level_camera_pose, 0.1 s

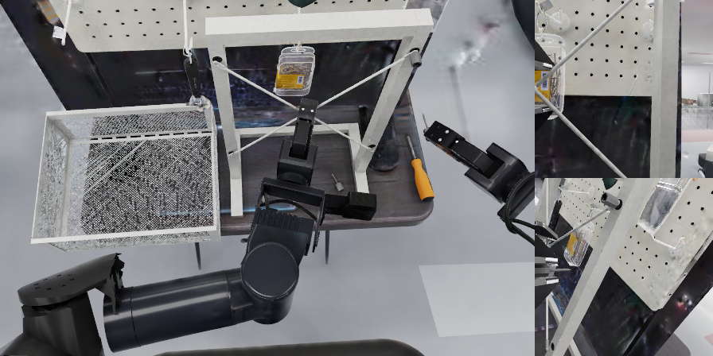R 251 586 327, -56 30 77, 57 81 11, 13. L 66 645 402, 22 1 98, 0 100 -1, 34. Camera 925, 0 91 41, 100 0 0
R563646332444530577557581511013 L517661351522501598500600499034

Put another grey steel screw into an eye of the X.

R556635331444526579549587505000 L517661351522501598500600499000
